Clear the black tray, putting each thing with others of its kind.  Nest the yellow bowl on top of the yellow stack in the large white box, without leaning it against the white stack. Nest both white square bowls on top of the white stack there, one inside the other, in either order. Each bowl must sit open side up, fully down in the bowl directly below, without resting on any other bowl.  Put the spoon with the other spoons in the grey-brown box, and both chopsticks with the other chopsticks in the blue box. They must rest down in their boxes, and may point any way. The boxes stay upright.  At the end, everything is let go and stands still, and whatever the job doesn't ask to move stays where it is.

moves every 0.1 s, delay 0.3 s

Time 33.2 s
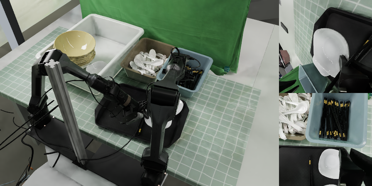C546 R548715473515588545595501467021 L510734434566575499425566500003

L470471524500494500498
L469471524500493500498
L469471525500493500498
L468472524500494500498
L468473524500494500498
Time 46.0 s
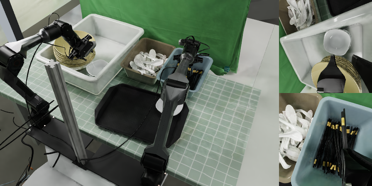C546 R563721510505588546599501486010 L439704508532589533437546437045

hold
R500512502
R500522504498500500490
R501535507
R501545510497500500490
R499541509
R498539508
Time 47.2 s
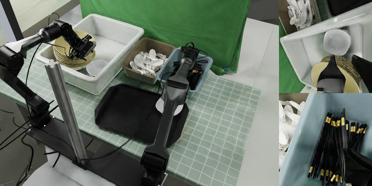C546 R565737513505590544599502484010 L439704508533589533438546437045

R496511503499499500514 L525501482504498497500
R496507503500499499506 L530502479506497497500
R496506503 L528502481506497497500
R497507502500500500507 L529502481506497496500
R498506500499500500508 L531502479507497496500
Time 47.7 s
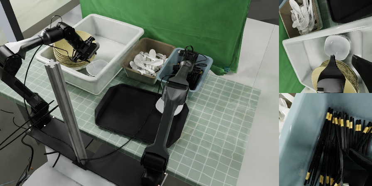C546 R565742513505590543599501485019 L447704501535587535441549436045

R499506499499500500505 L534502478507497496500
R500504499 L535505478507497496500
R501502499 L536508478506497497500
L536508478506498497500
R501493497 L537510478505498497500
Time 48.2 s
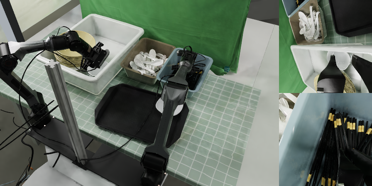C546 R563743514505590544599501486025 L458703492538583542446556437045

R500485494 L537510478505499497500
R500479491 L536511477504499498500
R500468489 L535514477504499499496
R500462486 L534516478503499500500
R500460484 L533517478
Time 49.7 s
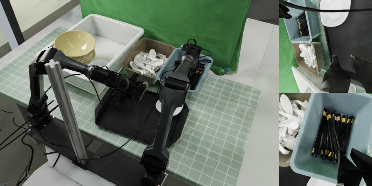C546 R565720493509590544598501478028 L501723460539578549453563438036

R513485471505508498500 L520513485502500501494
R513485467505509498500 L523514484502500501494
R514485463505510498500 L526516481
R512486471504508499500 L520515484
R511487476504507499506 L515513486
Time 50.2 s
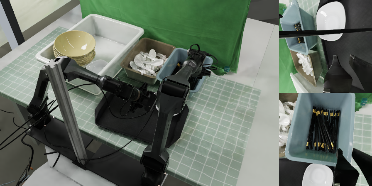C546 R569716481515588546595500467032 L511728453539578549453563438032

R509488478503506499506 L512511488
R508489480503506499500 L511510489
R507490483503505499500 L509509490
R506491485503504499500 L507508492502500501500
R506492488503503499500 L505507493
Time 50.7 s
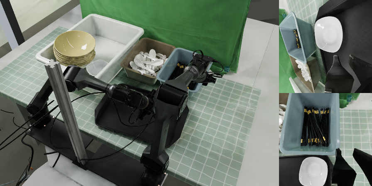C546 R573713469521586547591501458037 L519733448539577550454564438031

R504492492502502499500 L502505495
R504492493502502499500 L502504496
R503492493502502499500 L503504496
R503492491502503499500 L504505495
R504492491502503499500 L504505495
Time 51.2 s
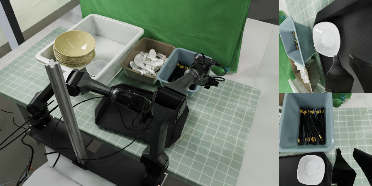C546 R574712464524585547589501454037 L522735445539577551454564438031

R504493493502502499500 L502505496
R503493496 L500504497
R502494498 L499503498
R501494498 L499503498
R502494498 L499503498
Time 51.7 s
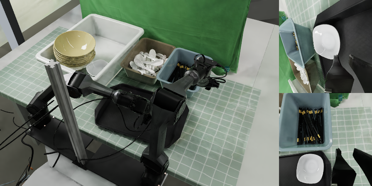C546 R575711461525585547588501452037 L524736444539577551455564438031

R502494499 L499503498
R501495499 L499502498
R500497500 L500501499
R500498500
hold
hold
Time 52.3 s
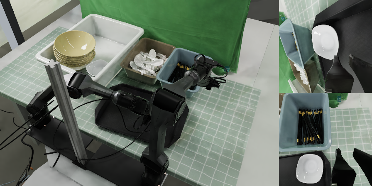C546 R575710461526584548587500452037 L523736443538577551454564439031

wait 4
L506507505
L512514508
L517522514
L519526518
L516524519
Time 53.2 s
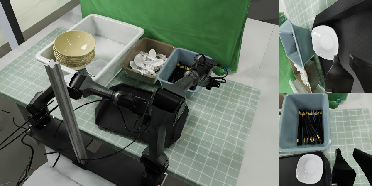C546 R576710461526584548587500451037 L525738443539577551453564440031

L514520516
L510511510499500499495
L508504505499500498495
L505500502499501498486
L503501502499501499488
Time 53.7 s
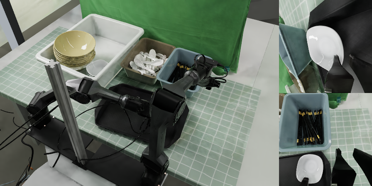C546 R576710461526584548587500451037 L529747449536577553452564439030

L503500502499500499486
L502500503499500499490
L502500502499500499491
L500502499499500500495
L500503499
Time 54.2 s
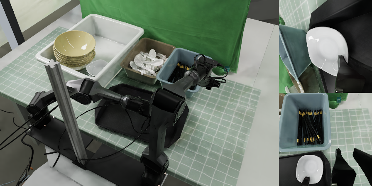C546 R576710461526584548587500451037 L531747450537577553453564439008

L499505499
L495497493
L492488486499500500497
L484476481500500500497
L478465476501500499497
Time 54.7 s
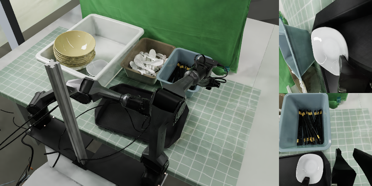C546 R576710461526584548587500451037 L531745451538576553454565440004

L467457490
L458453507500499497497
L458458519
L464464523500500497497
L469469523500501497497
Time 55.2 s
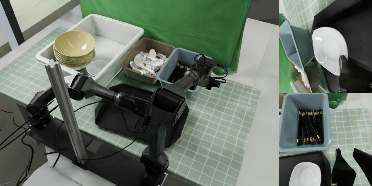C546 R576710461526584548587500451037 L520735446538576553451565441003

L479477517
L479477516
L475476518
L470473520
L479478515
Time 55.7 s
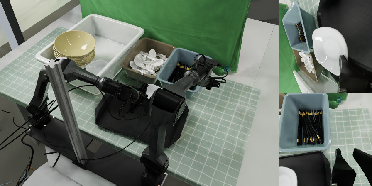C546 R576710461526584548587500451037 L508725454538576552452565441003

L478478516
L475478518501502498497
L469475520
L478479516
L477479516
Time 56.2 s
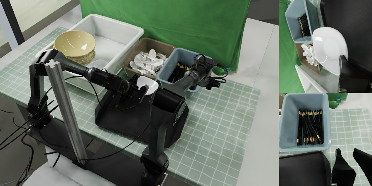C546 R576710461526584548587500451037 L497718460539576552452565442003

L474480517
L468478519499501499497
L476482514
L475485514
L471486516498502499497
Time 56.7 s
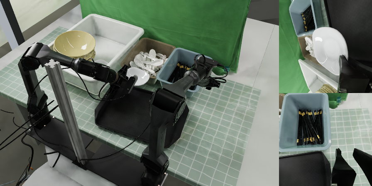C546 R576710461526584548587500451037 L487710467541575553452566443003

L466486518498502499497
L475488513
L475491513498502499498
L471493516498502500498
L465492519498503500498
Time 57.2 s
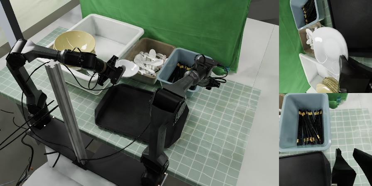C546 R576710461526584548587500451037 L474704476541575552451566443003

L474493513
L474496513498503499498
L472498515497503499498
L466499519497503500498
L476498512498503500498
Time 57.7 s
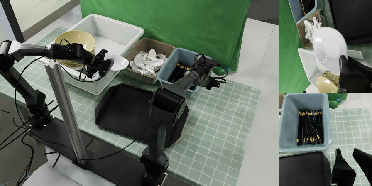C546 R576710461526584548587500451037 L463702483541577550449564443003

L476498511498503499498
L473498514498503499498
L469499517498503499498
L477498512498503499498
L481498509498503498498
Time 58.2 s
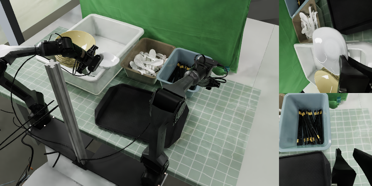C546 R576710461526584548587500451037 L450703490540579546446561442003

L484497509499503498498
L485497508499502498498
L488497507
L490497505
L492498503499501498498
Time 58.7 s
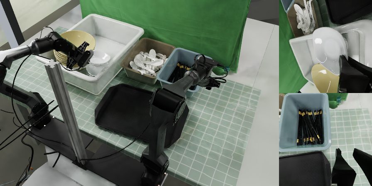C546 R576710461526584548587500451037 L439704497540581543442558443003

L493498502
L494498502
L493498501
L493499500499501499498
L495499499
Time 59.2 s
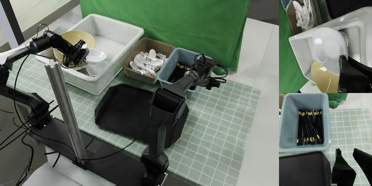C546 R576710461526584548587500451037 L435703500540581542442558443003

L498499498
L500498497
L501498496
L501498496
L501498496
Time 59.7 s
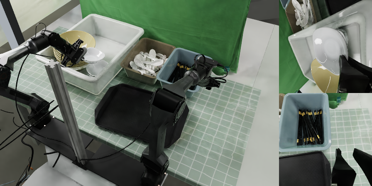C546 R576710461526584548587500451037 L433703501540581542441558444003

L501498497
L501499498
hold
hold
hold
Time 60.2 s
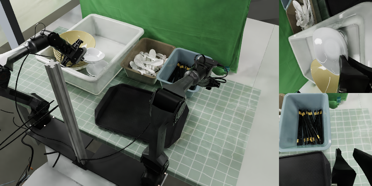C546 R576710461526584548587500451037 L433703500541581541442558443003

L501508502497502502498
L501516505495504505498
L503527509492506509498
L505534514491508511498
L508532518492506510498
L511527521494504508498
L512522523495502506498
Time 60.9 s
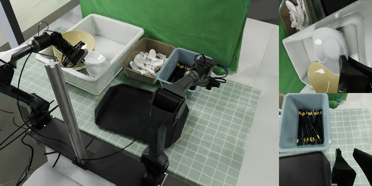C546 R576710461526584548587500451037 L433709501538586534436551442003

L513520524497501505498
L510517520499501504498
L507516516
L504510511501501502514
L503505508
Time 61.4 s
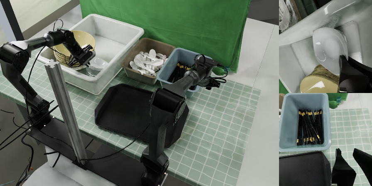C546 R576710461526584548587500451037 L437721509530593523430538439003

L502503506502502501505
L501502505
L501503505502502501509
L501503505502501501510
L501503504501501501518
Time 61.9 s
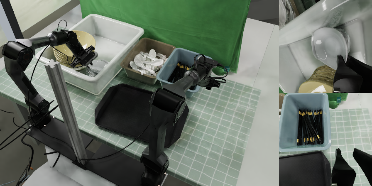C546 R576710461526584548587500451037 L438723510529593523430537439014

L500502502501501501513
L500501501500501501517
L500499500500500500512
L500499500500500500506
L500499499
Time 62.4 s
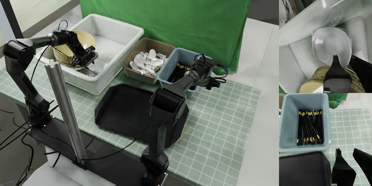C546 R576710461526584548587500451037 L438723511529593524429538440039

L500491498
L499484498
L498474495500500499500
L496466492501500498500
L495456491503499495500
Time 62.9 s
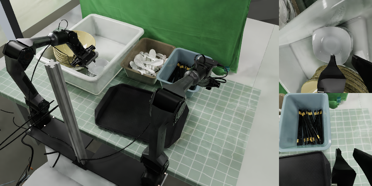C546 R576710461526584548587500451037 L439721513530592525429539441045

L494450491505499493500
L495465492503499495500
L497482494500499496500
L498494494
L498497495
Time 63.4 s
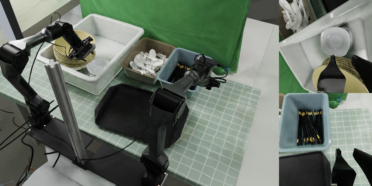C546 R576710461526584548587500451037 L438705511535589530430546445045

L499497495
L499497496
L499498497
L499499498
hold
